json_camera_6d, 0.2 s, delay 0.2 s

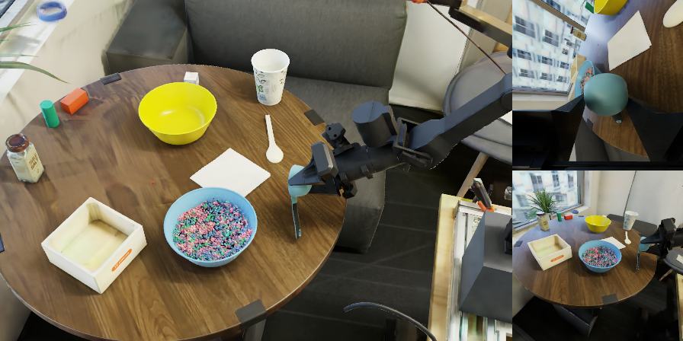R 84 28 1085, -89 34 30, 40 27 88, 54. Camera 928, 0 -66 -75
{"arm": {"position": [0.084, 0.028, 1.085], "rotation": [-0.220, -0.899, 0.378, 0.396, 0.272, 0.877], "gripper": 0.054}}

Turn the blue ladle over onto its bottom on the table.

{"arm": {"position": [0.083, 0.017, 1.081], "rotation": [-0.106, -0.977, 0.186, 0.163, 0.168, 0.972], "gripper": 0.014}}
